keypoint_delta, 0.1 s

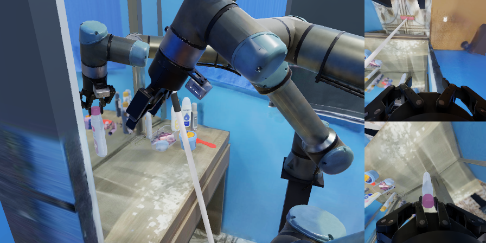R -311 348 882, -22 91 36, -84 1 -54, 36. L -93 236 543, -49 85 19, -38 -1 -92, 88. Camera 645, 0 41 91, 100 0 0

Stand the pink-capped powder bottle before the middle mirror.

R500499499470500481531500520 L488543546474475492458481498
